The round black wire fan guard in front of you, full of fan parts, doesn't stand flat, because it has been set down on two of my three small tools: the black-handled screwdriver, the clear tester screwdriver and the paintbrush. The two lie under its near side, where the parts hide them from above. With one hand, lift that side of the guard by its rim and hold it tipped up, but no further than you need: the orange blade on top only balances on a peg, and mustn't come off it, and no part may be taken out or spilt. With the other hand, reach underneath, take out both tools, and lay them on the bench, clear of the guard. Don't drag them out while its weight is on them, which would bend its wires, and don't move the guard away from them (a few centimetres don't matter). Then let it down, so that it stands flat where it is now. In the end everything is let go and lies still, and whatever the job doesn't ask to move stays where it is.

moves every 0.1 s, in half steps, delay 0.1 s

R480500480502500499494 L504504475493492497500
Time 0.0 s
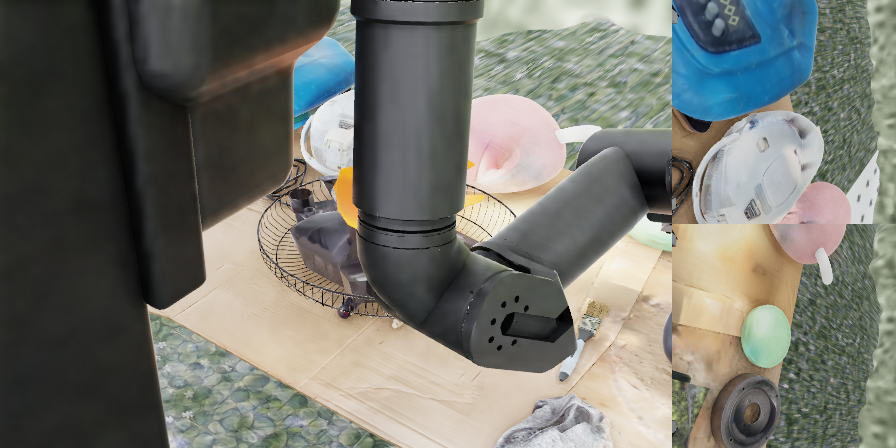C533 R609639475531560574593499462107e522602386 L454639595569559542552501414107e393594491

R462500458502500499494 L507508448485486496500
R449506440503502500485e454484427 L511512433482484496490
R448504439503502500488e457476417 L507512435482484496490
R447508434499500498492 L510510436484484495492
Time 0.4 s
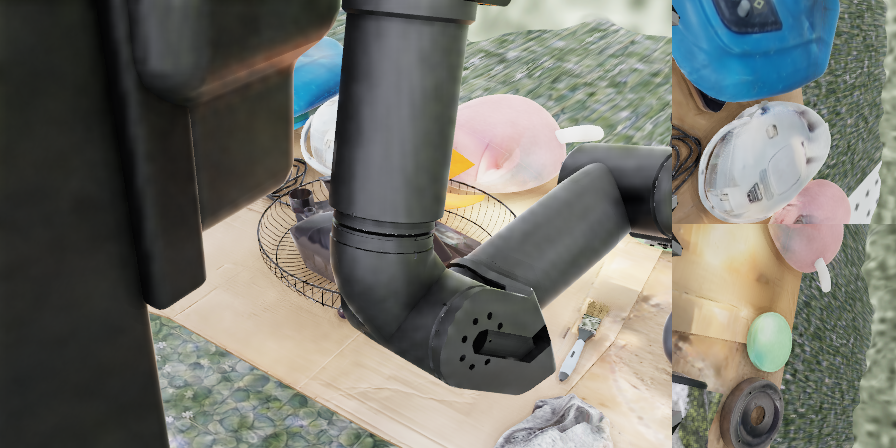C533 R602638468532557576592499462096e515601379 L456641586566562542559491420103e394596484

R467506458 L505506459490490497500
R465506459503500500489e477474445 L505506459489490495495
R459498453504500499489e472464431 L504508450485484496495
R450508435499500498492 L509510437482482496500
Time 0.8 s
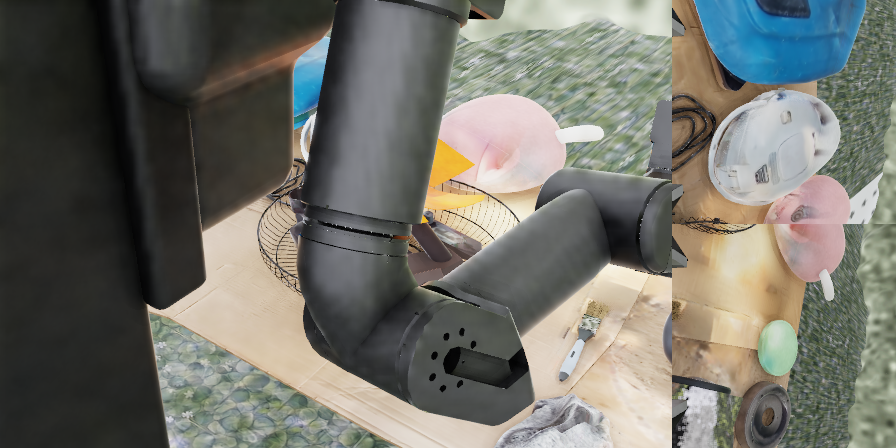C533 R594638460533555577592499462086e509596367 L457643576564565542566483427095e397598476

R467506458 L508504460489490495500e494498472
R465506459501502502489e480462448 L506506461489490495494e490496473
R458498452503502500489e477450435 L501510450487486499494
R444508437500498500492 L507512435483484497495
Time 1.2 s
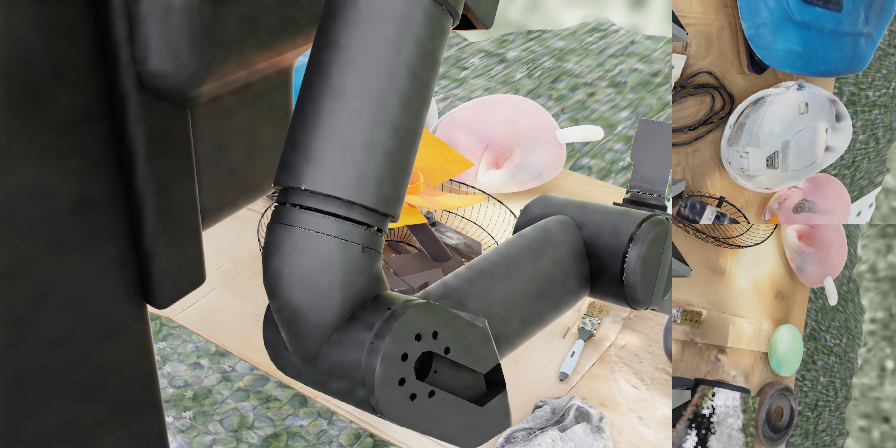C533 R587638451534553578592499461075e502589357 L459644567561567542572474435090e398599469

R462508458 L507506458489490495500
R462510461500502500490e485456456 L505506459489488495494e499496471
R452504461503502498490e485444449 L505508449485484496494e500496463
R434514449501498502493 L503514436482484499495
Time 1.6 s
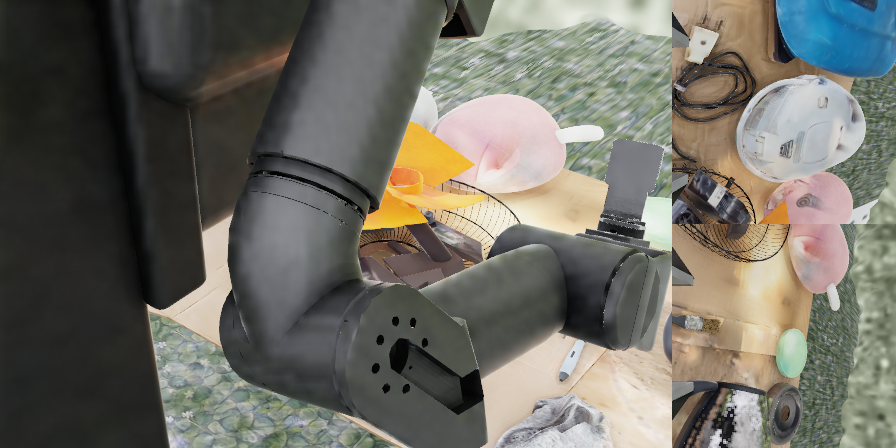C533 R579638443535551578592498460066e497580348 L461646557560569541577466445085e401600461

R454514464 L503506460489490498500
R453518470500500503491e495458469 L506504461489490495494
R443514472502500499491e497452465 L504508450486486495494e495490462
R425524465501498502494 L507512435482482496495e475480459
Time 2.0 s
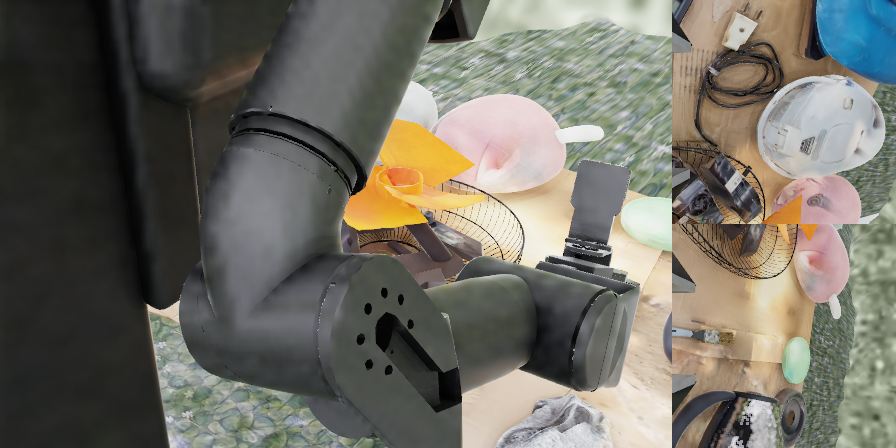C533 R570639436535549580592498460057e493572342 L462647547558571539580460455079e404599454

R451520476 L495512459488490501500
R452522485501502502494e509474481 L498510460490492500494
R441522494503502498494e515474479 L505508449486486498494
R419534490 L506514434482484496495
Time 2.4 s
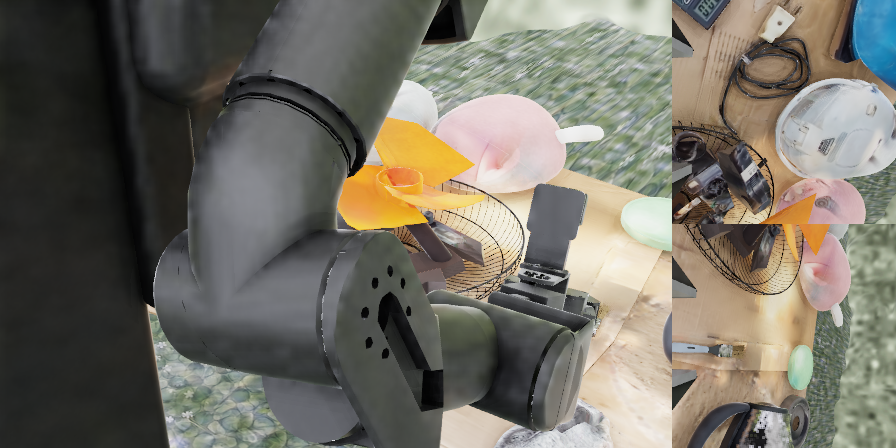C533 R560642433537547580591498460051e492566338 L463648538556574538583454467073e400596448

R445522493 L501512454489490498500e465476479
R452522502501500502500e514496492 L503512453487490499494e472478476
R444526511504500499500e519504496 L503514443484488499494
R425536512 L507516431482486496500
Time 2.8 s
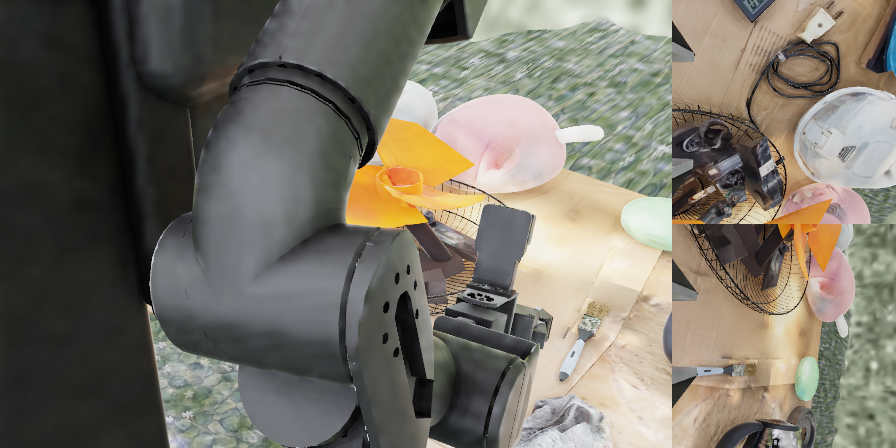C533 R548647432537546581591498459049e492563337 L464650529554576536584450480068e395592442

R453522510 L504508455488490497500e471476481
R459522515503500500500e511516505 L503510453486490498494e476476480
R450528524505500496500e516524508 L504512445486488498494
R432536529 L509514431482486496495
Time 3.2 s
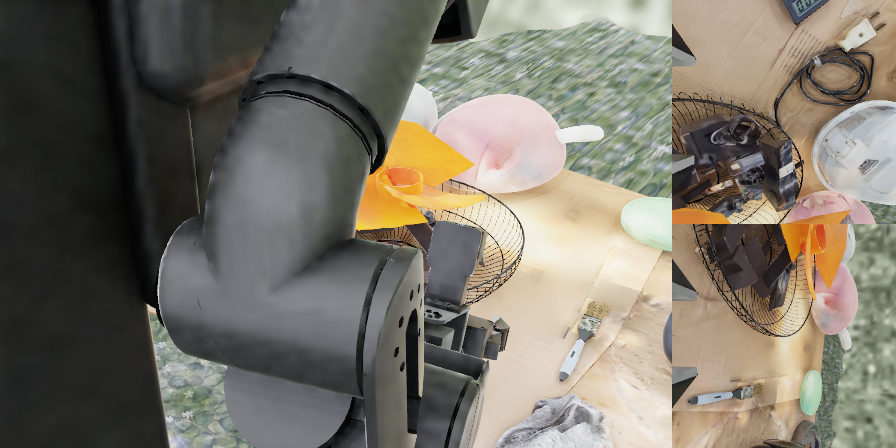C533 R538652435537544582591499459049e493566338 L466652519553578534584447492062e392588437

R457522519 L506508454488490497500e475476486
R460520519504502502500 L506510454487490499494e476476488
R450528524e512530516 L505512442484488499494
R436536531503500500500e515536521 L510512429481486494495
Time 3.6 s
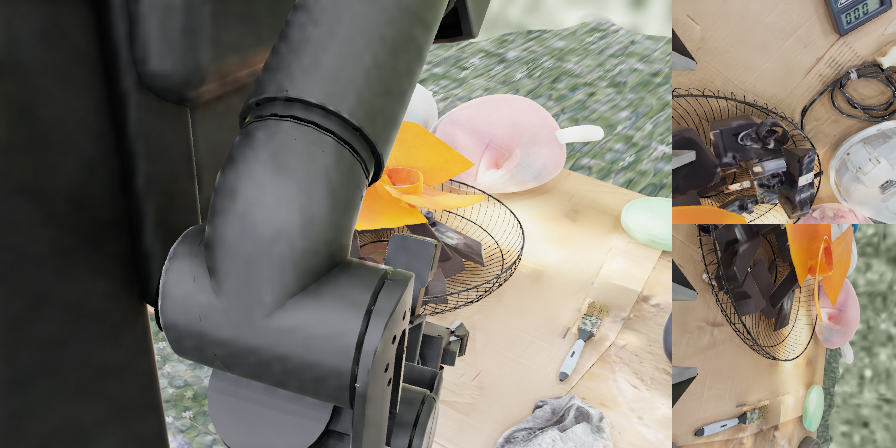C533 R529657439538543582591499459049e492570341 L467654509551580531583445505057e389583432

R458522523 L506508454488490497500e479476488
R459522522503498500500 L506508454487490499494e478478494
R450528526504500499500 L506510444486488498494
R436534531e507540534 L510512429481486494500
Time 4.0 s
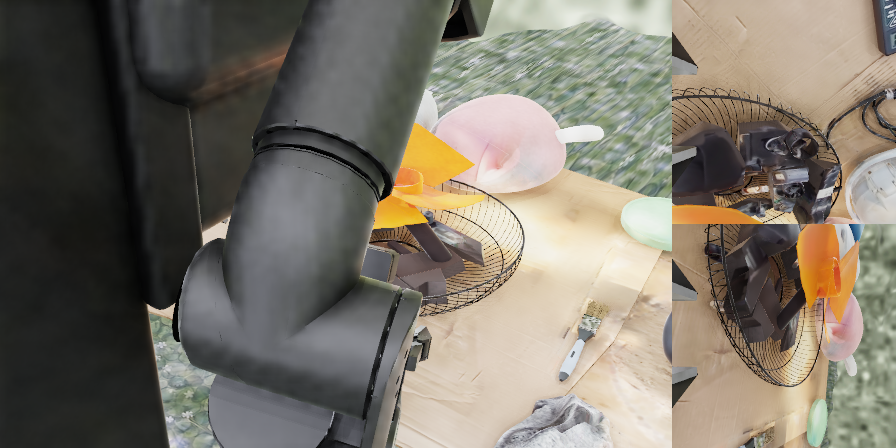C533 R519662443537541583592499460049e493576345 L468655500551581528581444518051e387578428

R461522521e526530518 L506508454488490497500e485480493
R459518522503498498500 L504508465490492500500e478486506
R456524522 L502506469492494499500
R452526525e505532534 L504506465490496497500
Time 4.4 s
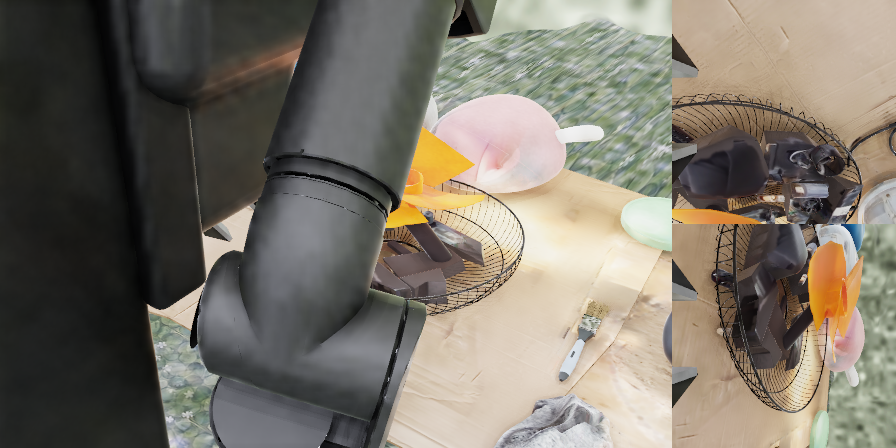C533 R510667447538539584591499459049e494582350 L470656491551582525578444529049e385574425

R465520520503500500500e519528526 L501506474492496499500e480492510
R473512517 L503504480494496499500e471494521
R477512512 L499504486
R481510511 L500502490
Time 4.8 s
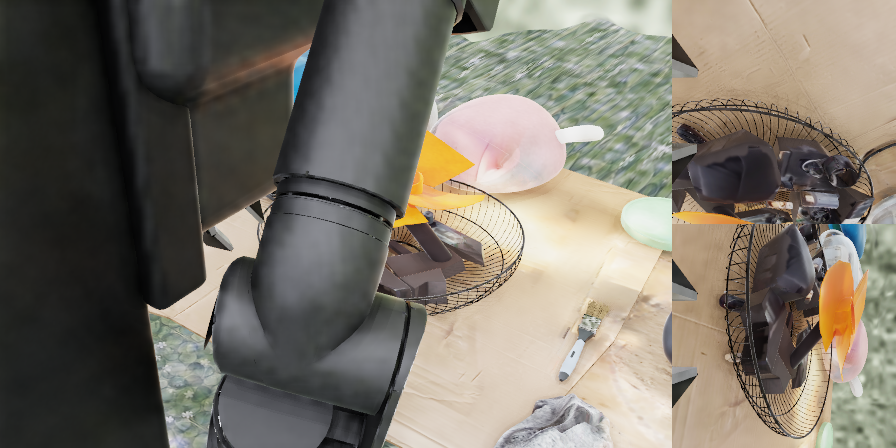C533 R503671451538538584591500459049e495587356 L470657487551583523576444533049e382573427

R484510509e521518515 Le474500529
R486506508e528518512 Le467502539
R484506509 L499502496
R485508506502498499500
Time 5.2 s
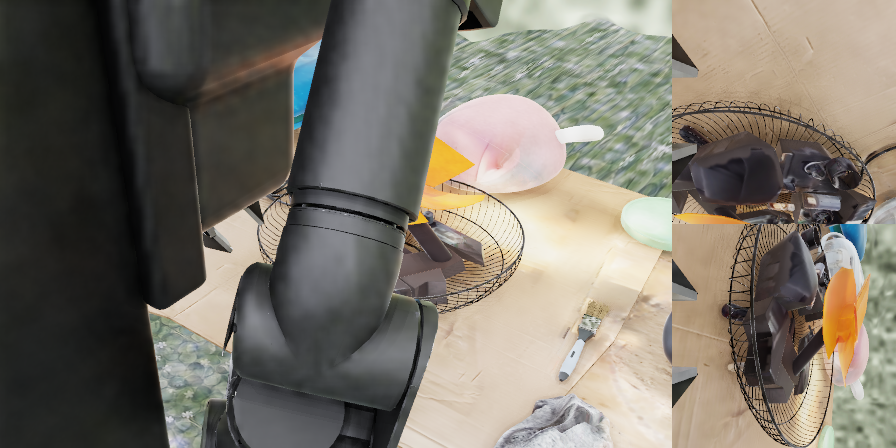C533 R500672452538538584591500459049e497589358 L470657487551583523576444533049e378573431

R488508507 Le475502538
R490504507e517512513 Le468504548
R495500504e519508506 L502502496
hold
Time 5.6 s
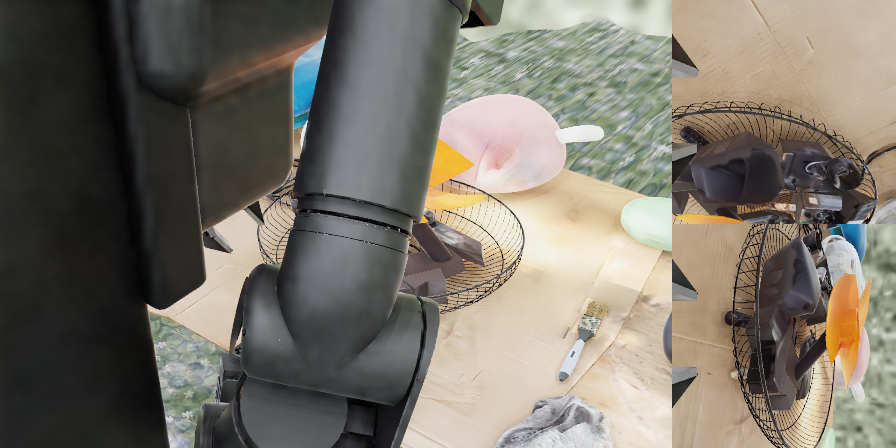C533 R498674453539538584591500458048e498591360 L470657487551583523576444533049e375573435

hold
hold
hold
hold
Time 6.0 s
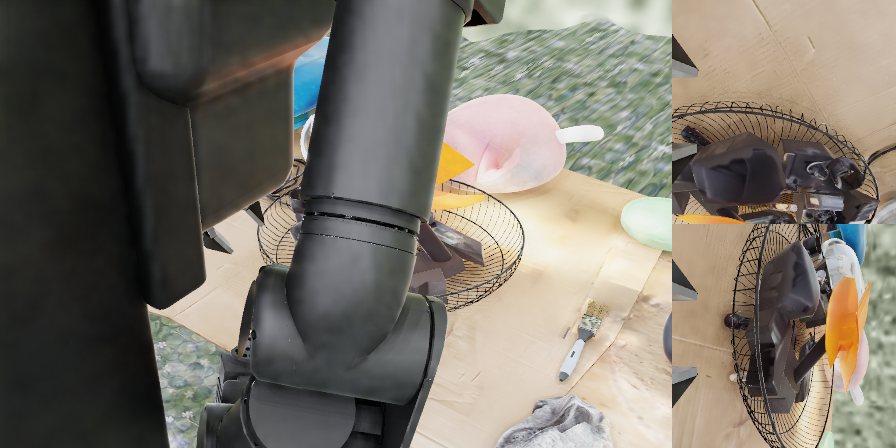C533 R498673453538537585591500459048e499591360 L470657487551583523576444533049e375573436

hold
hold
hold
hold
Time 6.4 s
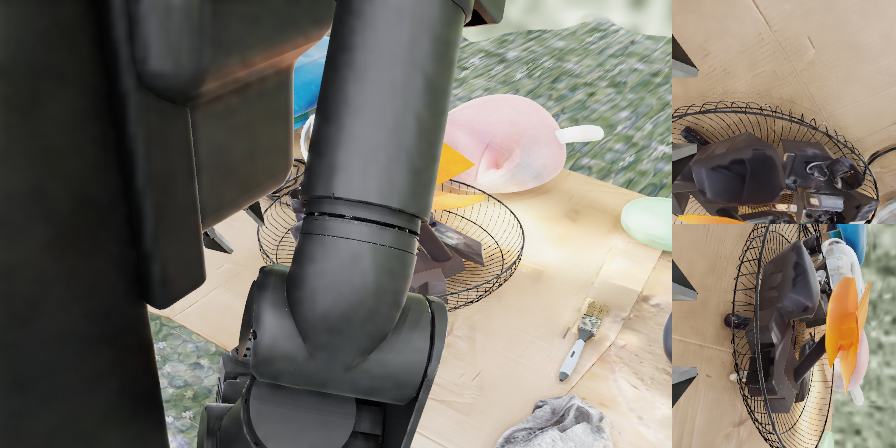C533 R498673453538537585591500459048e499591360 L470657487551583523576444533049e375574437

L508514504
L516528508
L526540516
L534546520e523546538
L533542518e519542543
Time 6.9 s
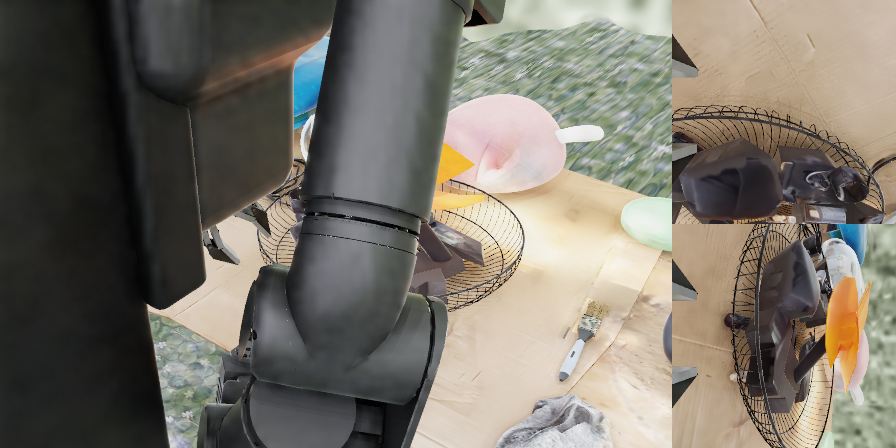C533 R498674453538537585591499459048e499591360 L473664488550584522576445534049e378578439

L529536516
L524530512
L521526512
L515512507502498499460e506514518
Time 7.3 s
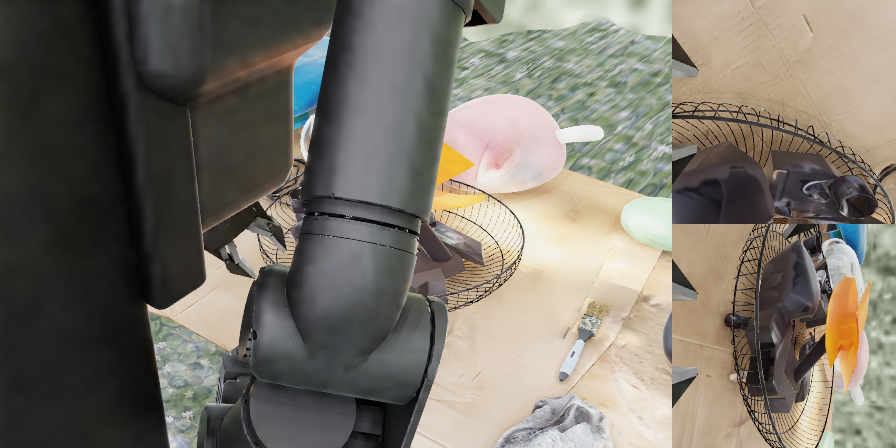C533 R498674453538538585591499459048e499591360 L478671491550583523576445533049e381584445

L508502501502498499460e499506516
L503500498500502500462
L502500499500500500481
L497502500500500500495
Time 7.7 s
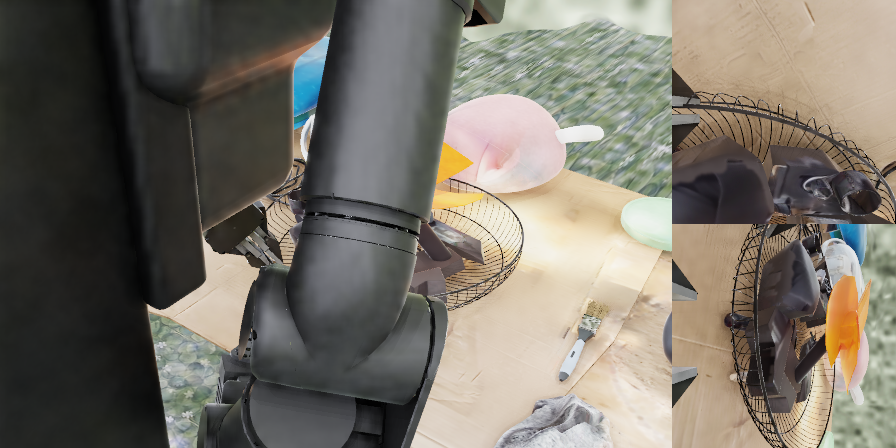C533 R498674453538538585591499459048e499591360 L479672491551583523576444533006e382586447

L500500500500500500495
L500500500500500500495
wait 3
L501490502497500502495
L503480500496500505495
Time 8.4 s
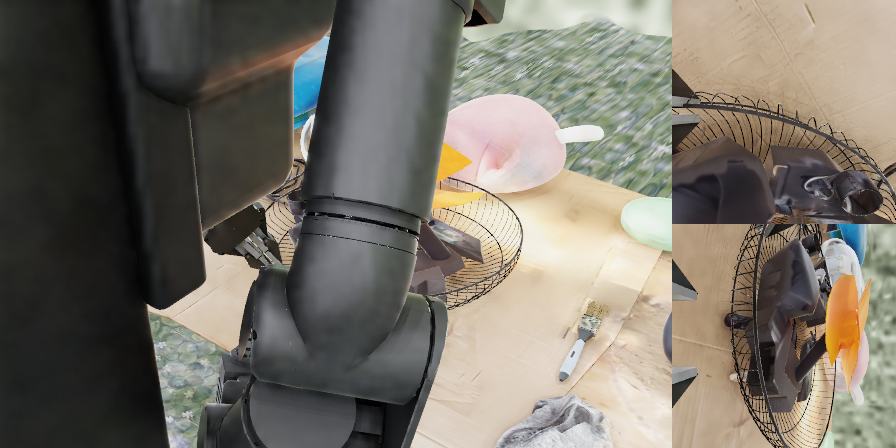C533 R498674453538538585591499459048e499591360 L479672491550583523576445534005e382586447

L508468504496500508495
L512462503497500510495
L517456507496500508495e501508519
L520454508497500507495e503512525
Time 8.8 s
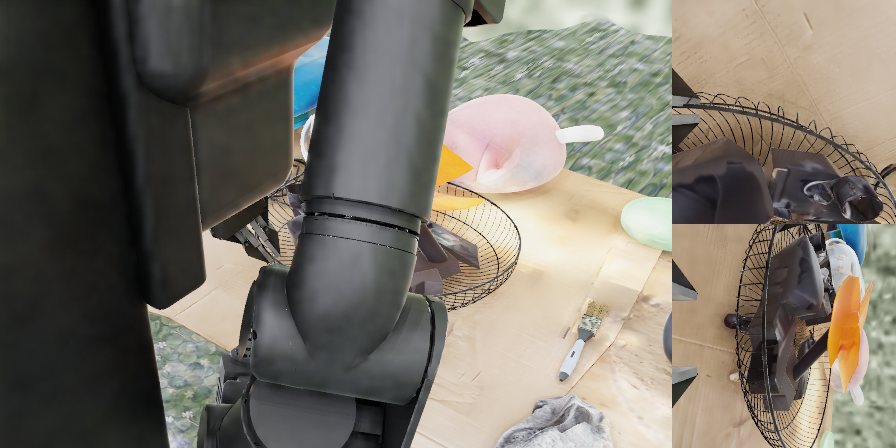C533 R498674453538538585591499459048e499591360 L479667491543588520580453536006e382586447

L520458510499502506495
L520460510499500506495
L517472510
L513484508
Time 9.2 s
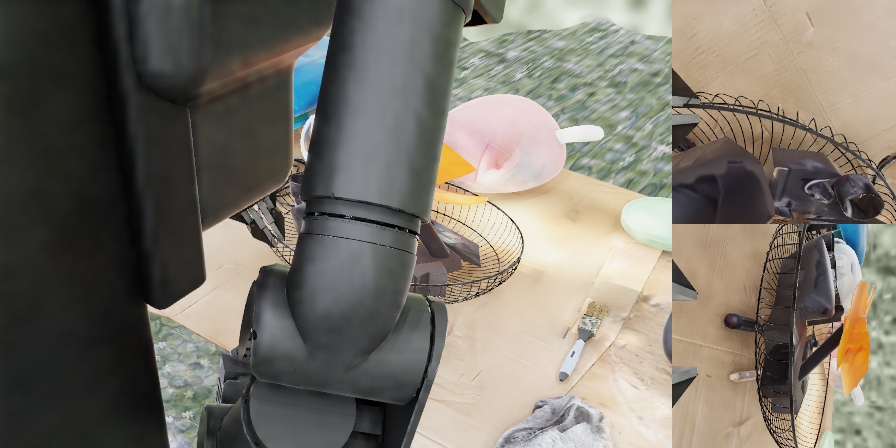C533 R498674453538538585591499459048e499591360 L481661491537591517584459537006e383588450

L510490507
L509490509
L509490509
L509490509
L507492507
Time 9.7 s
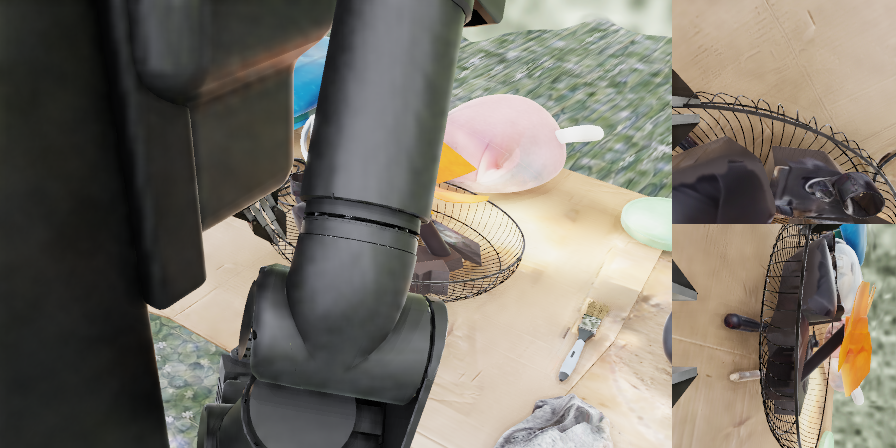C533 R498674453538538585591499459048e499591360 L481661491537591517583459537005e384588450

L506494505
L504498505
hold
hold
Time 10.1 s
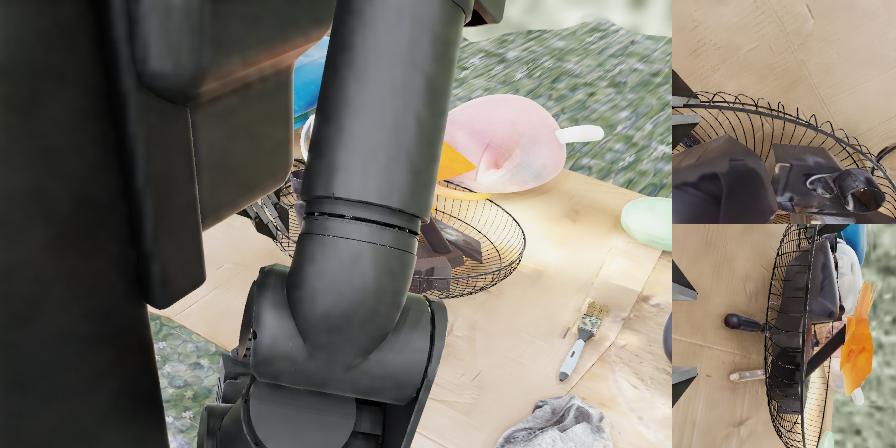C533 R498674453538538585591499459048e499591361 L482660492538591518583458537005e384589450

hold
hold
R504510526503504500500
R509522553504506499500
R511522573506508498500
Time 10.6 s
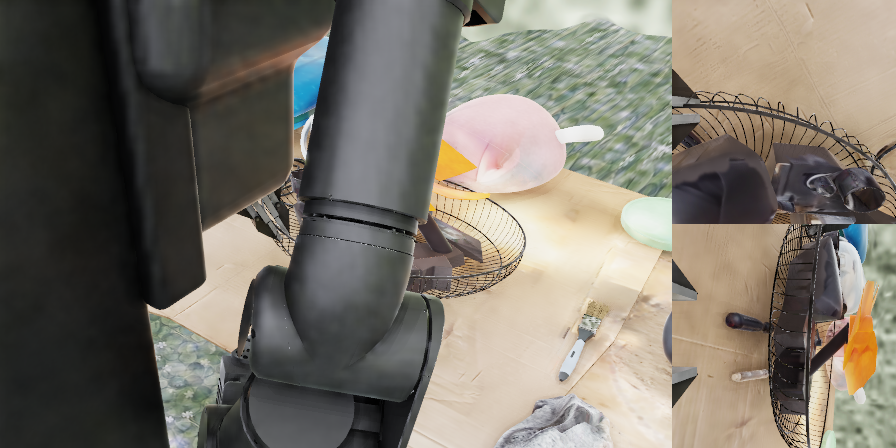C533 R499675456539537584591500458048e499593364 L482660492538591518583458537005e384589450

R512524575506508498500
R511524576506508498500e510536599
R508514551504504499500e521526569
R510504555
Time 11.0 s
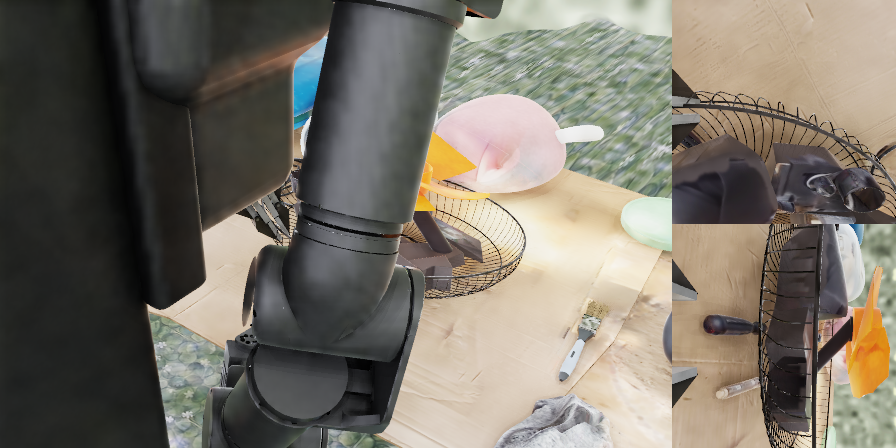C533 R501680468545534582588500452048e498599380 L482660492538591518583458537005e384589450

R516508550502500499500
R519506553
R516504545
R514504532e515508538
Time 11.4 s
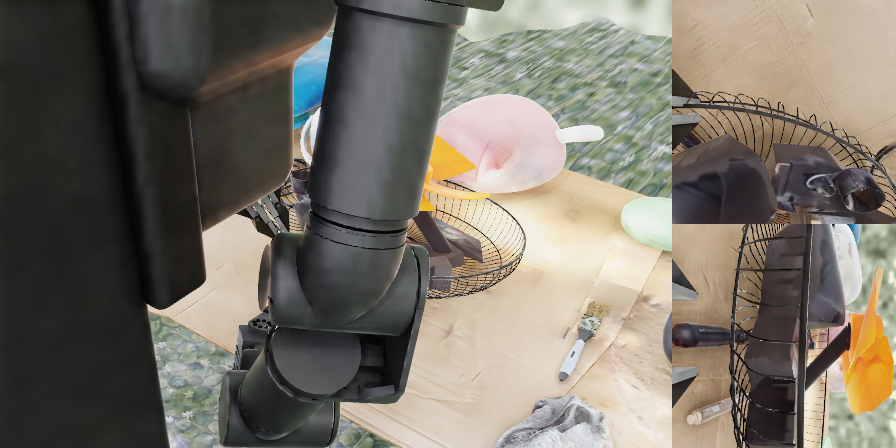C533 R504682478545533583588500452048e500602388 L482660492538591518583458537005e384589450

R513502525e520508530
R506498525
R507498520
R506500515
